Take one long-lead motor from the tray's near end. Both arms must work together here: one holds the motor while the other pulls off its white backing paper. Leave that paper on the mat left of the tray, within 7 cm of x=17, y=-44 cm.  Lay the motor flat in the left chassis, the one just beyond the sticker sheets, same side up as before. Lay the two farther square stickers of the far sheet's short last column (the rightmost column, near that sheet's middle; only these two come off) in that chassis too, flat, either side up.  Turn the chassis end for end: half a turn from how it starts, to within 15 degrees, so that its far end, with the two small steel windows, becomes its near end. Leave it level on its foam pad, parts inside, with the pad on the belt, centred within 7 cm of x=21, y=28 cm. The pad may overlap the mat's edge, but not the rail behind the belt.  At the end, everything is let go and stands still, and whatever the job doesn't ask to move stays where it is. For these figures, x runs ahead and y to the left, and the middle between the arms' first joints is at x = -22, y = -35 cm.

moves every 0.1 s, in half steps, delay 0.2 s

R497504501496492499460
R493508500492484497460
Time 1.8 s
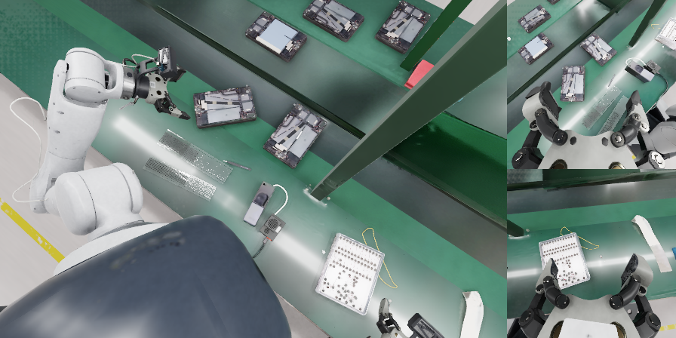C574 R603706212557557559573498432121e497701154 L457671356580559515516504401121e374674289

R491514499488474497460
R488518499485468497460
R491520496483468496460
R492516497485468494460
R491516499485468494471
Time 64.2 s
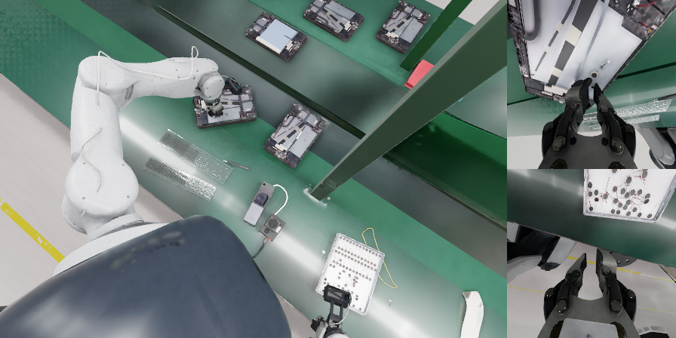C574 R552730203505599516595500467017e550595161 L464751383500600501556501417003e411642346

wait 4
L500496500500500500540
L500492500500500500540
L517462504501502498540
L533432508503504499540
L561428517505506496540
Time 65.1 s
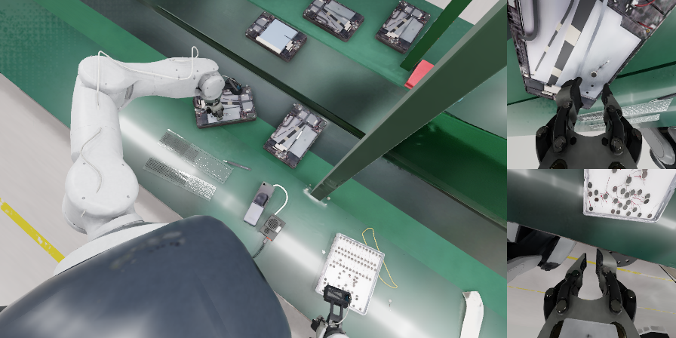C574 R552730203505599516595500467017e550595161 L464750383500600501556501417040e412641346

L576440520506506494540
L550468512503504495540
L519488503502502497530
L499500502500500500515
hold
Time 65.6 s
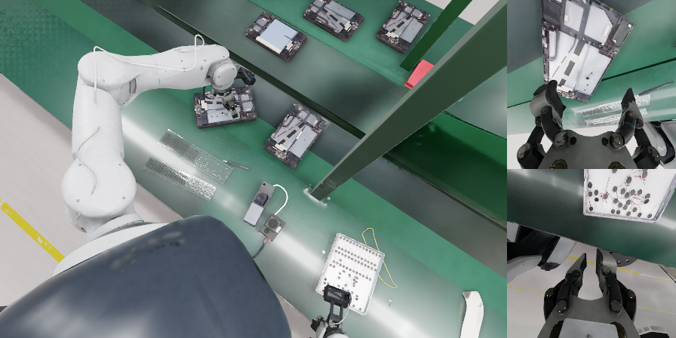C574 R552730203505599516595500467017e550595161 L476737386502600504552502415111e414639347

hold
hold
hold
L509508508506504499500e504504501
L534526525522520493500e514512500
L565542532535540488500e524520500
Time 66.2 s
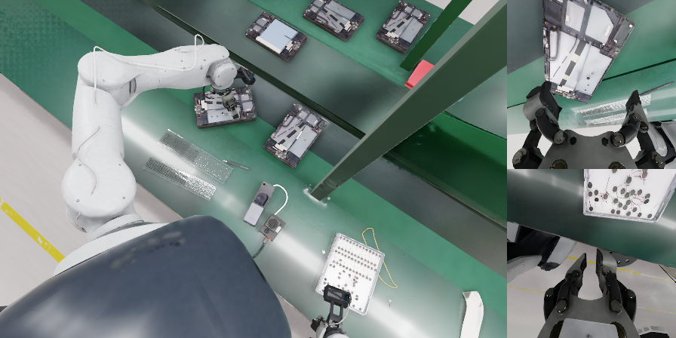C574 R552730203505599516595500467017e550595161 L476737387502600505552503414120e415640347

L584548518536550486500e530526499
L588540499530550484500e528526497
L560526490519534489500e518518498
L523514491507514497500e508508498
L505506496
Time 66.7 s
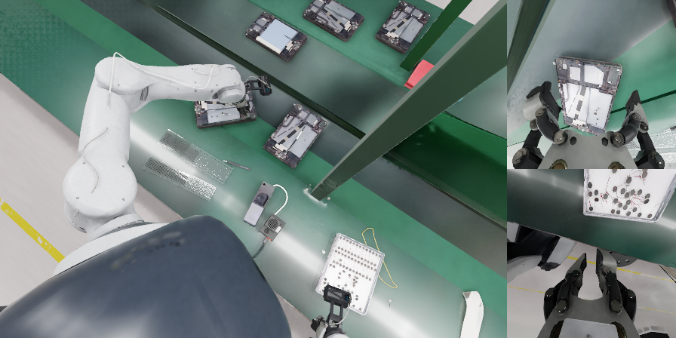C574 R552730203505599516595500467017e550595161 L494746392521593529521524405120e420644347

hold
hold
hold
L498512499
L499524497
L499530497
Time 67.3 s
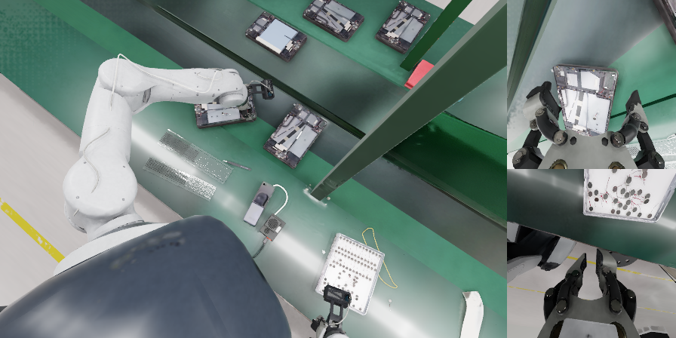C574 R552730203505599516595500467017e550595161 L496747392523593530518526405120e421645347

L501530498
L501530498
L499524497
L497520505
L497518512
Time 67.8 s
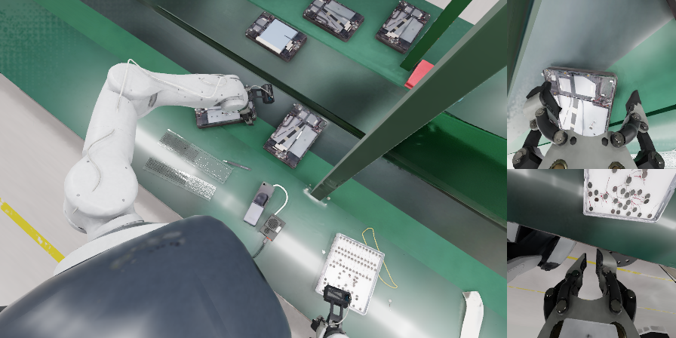C574 R552730203505599516595500467017e550595161 L497754391523593529517526405120e424649346

L497512519
L495506525
L495500528500494500500
L494498527500488500500
L495498528501486498500
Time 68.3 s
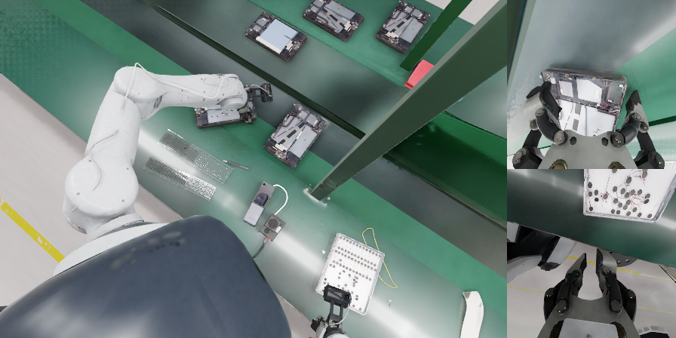C574 R552730203505599516595500467017e550595161 L495757395523593529518526405120e426651346

L495496533503482499500
L494498530503484499500
L495498528501484498500
L490498532500482500500
L490498529500484500500
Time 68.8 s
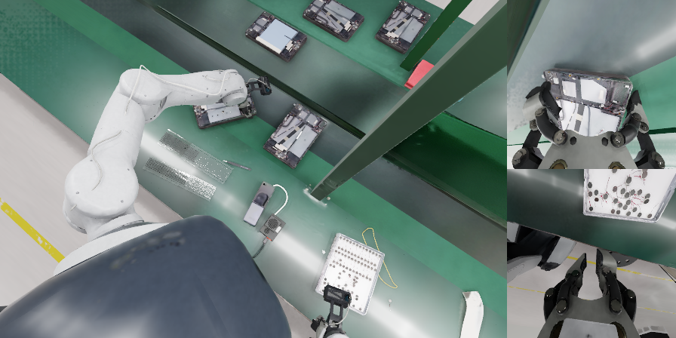C574 R552730203505599516595500467017e550595161 L494757401519593532530526408121e429652345

L490498529503484499500
L489496531504484498500
L489498527502486497500
L486498527502484497500
L486498527502484497500
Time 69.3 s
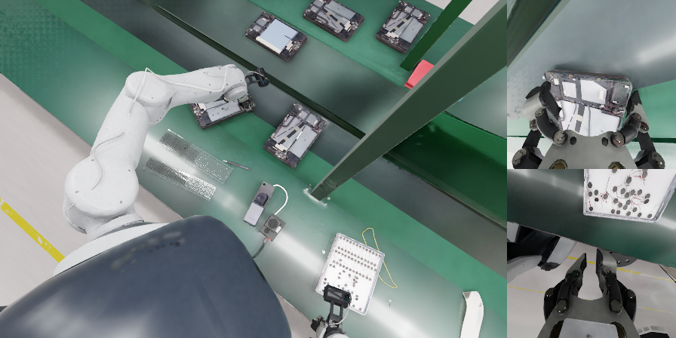C574 R552730203505599516595500467017e550595161 L491757408515592536542527413121e432654345

L486498527502486497500
L492500516501492498500
L499496502
L504492493
L510454490
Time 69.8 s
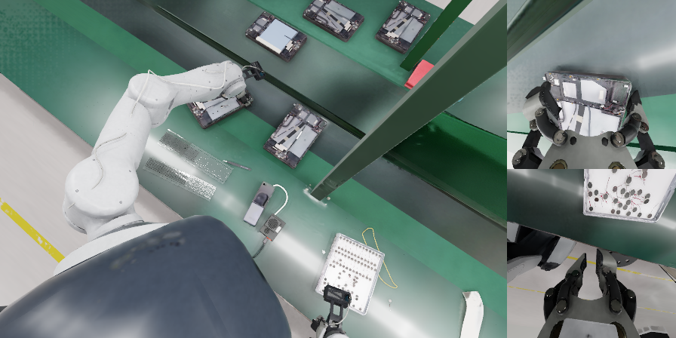C574 R552730203505599516595500467017e550595161 L489757413513592538551527418121e433654344

L511418491
L511436498
L507476500
hold
hold
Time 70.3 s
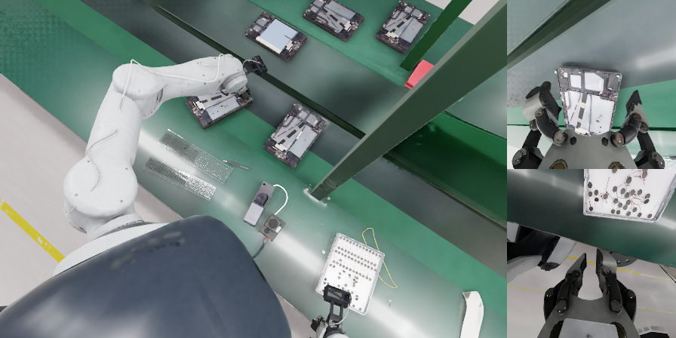C574 R552730203505599516595500467017e550595161 L490747411513592538551527419121e427649346

hold
L488498499498498496500
L478496497494500494500
L469498496493500493500
L470498494493498493500
L480498494493500496500
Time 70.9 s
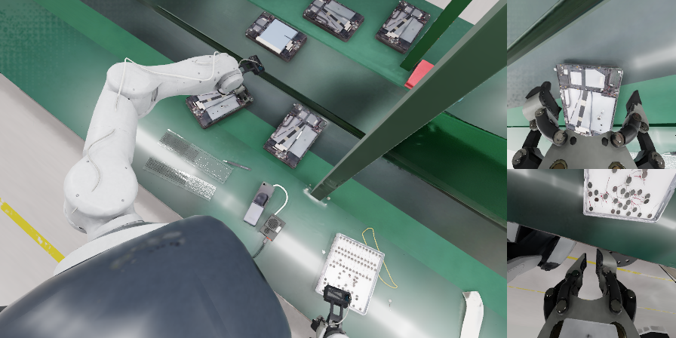C574 R552730203505599516595500467017e550595161 L487746410515592536552523418121e424648347

L480498494493500496500
L478498493493500493500
L470498494493500493500
L470498494493500493500
L470498494493498493500
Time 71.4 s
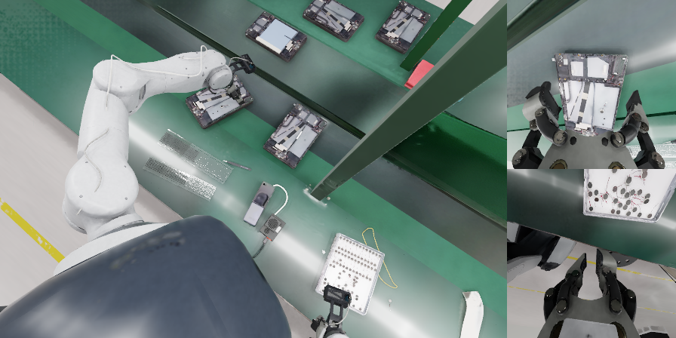C574 R552730203505599516595500467017e550595161 L481746409520593530553515417121e417645347

L470498494493498493500
L472498495493500493500
L481498497495500497500
L481500497495500497500
L478500493493500493500
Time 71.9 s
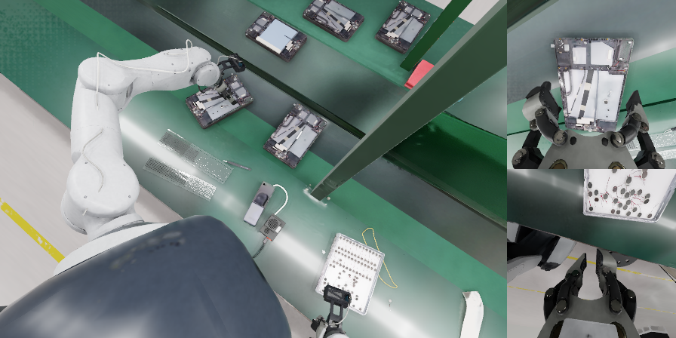C574 R552730203505599516595500467017e550595161 L474745407526593524554507416121e411642346

L469500496493498493500
L469500496493498493500
L470500494493500493500
L467500495493500493500
L466500496492498494500
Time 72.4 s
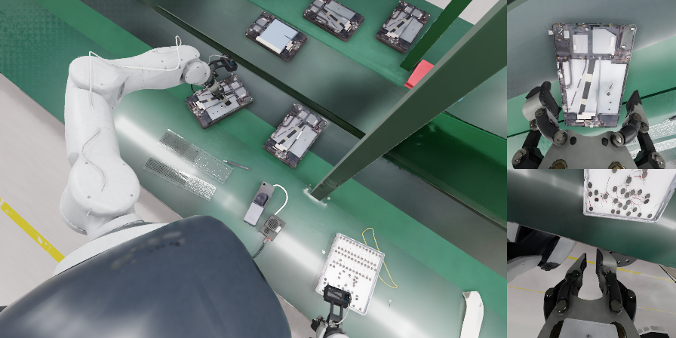C574 R552730203505599516595500467017e550595161 L469745405532593518554498416121e407640345

L477502499
L478502500497498498500
L475504495493500493500
L465504495493500493500
L463504497493498496500
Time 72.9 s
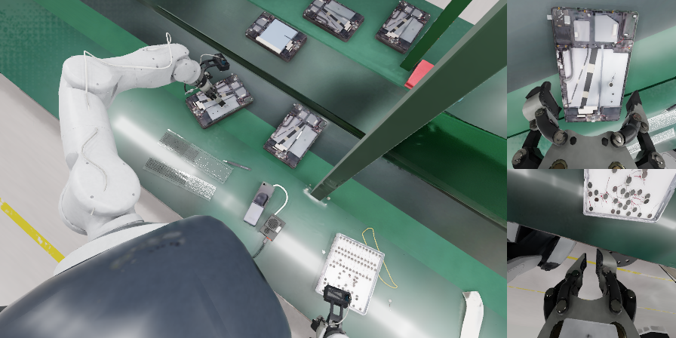C574 R552730203505599516595500467017e550595161 L463745404537592513553490416121e404639345

L466504496492498494500
L466504496493498493500
L470504499496498495500
L471504497493500496500
L470504494492500494500
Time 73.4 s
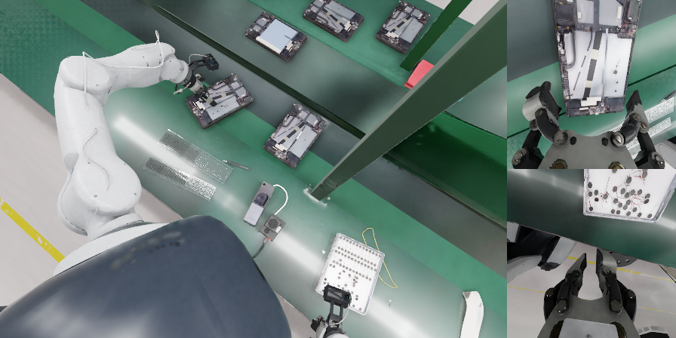C574 R552730203505599516595500467017e550595161 L456745403543590507553481417121e402639344

L466508496493498496500
L470508494492498494500
L472508495493498496500
L482518498
L495528497
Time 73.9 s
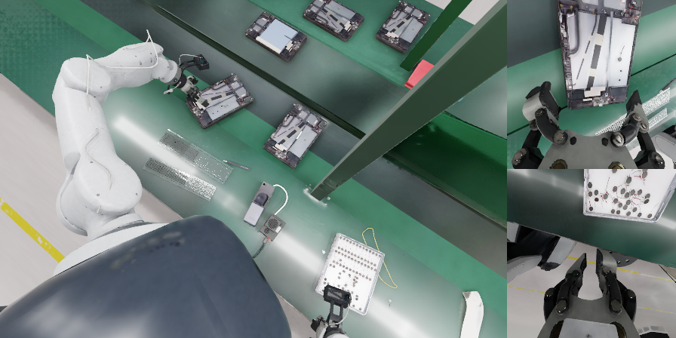C574 R552730203505599516595500467017e550595161 L449746401548588501551473419121e402640343

L502532497
L499532497
L498526499
L502522494
L504520491
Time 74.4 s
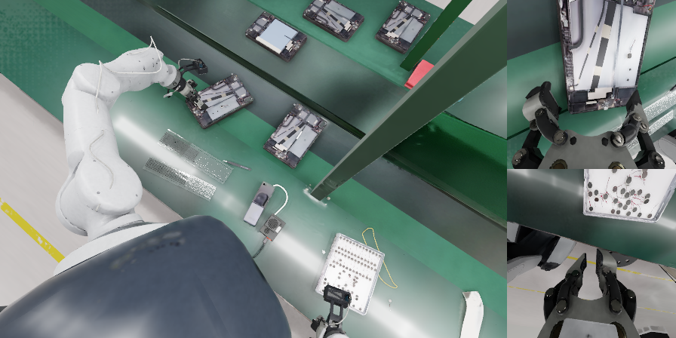C574 R552730203505599516595500467017e550595161 L448752401548587501552472419121e404644343

L508514481
L512506475
L510500482
L510502482498498499500
L512502479497492501500
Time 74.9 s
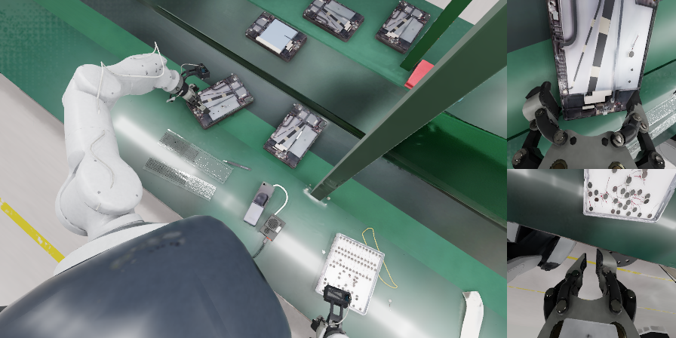C574 R552730203505599516595500467017e550595161 L449755398548588501552472419121e404645343

L517502471496488502500
L520502467496486502500
L521500469494490501500
L520500470496490502500
L524500472498486503500
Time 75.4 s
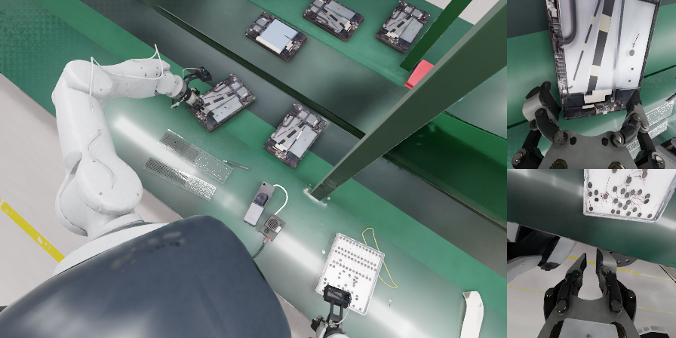C574 R552730203505599516595500467017e550595161 L452755394546589505561473425121e401641343

L525498471497490501500
L526498472496490499500
L524498475496486502500
L524498475497490501500
L527498475496490499500
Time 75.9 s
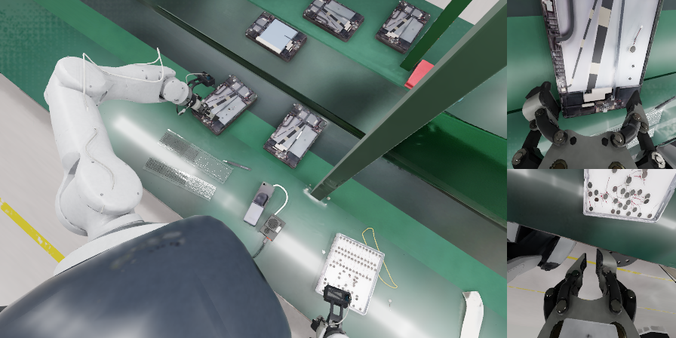C574 R552730203505599516595500467017e550595161 L456755389541591509571475434121e399638343

L526498476497488501500
L527498475497490501500
L527498475496490499500
L528498476497488498500
L527498477498488499500
